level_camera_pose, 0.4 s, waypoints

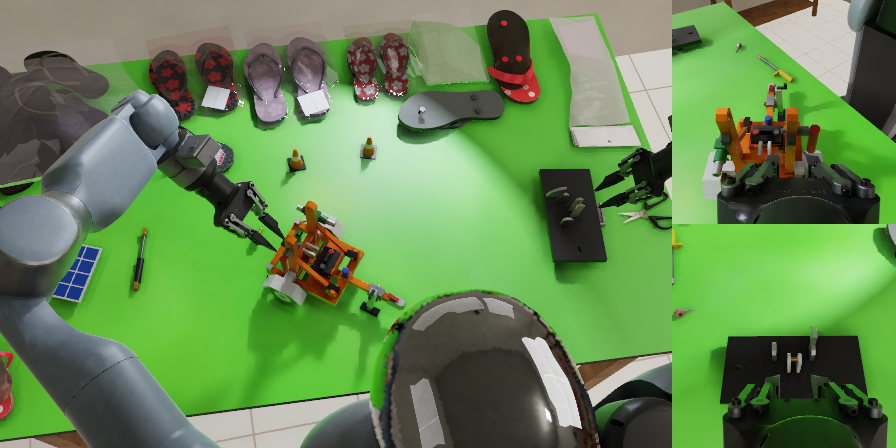R 496 1112 603, -50 87 -1, 0 1 100, 34. L -103 1056 486, 62 71 -33, -47 0 -88, 25. Camera 1206, 0 90 44, 100 0 0
R624778401450587499500501600034 L474764372562571467453500412025

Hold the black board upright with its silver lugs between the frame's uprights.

R623779401450587500500500600034 L474764371562571467453500412025
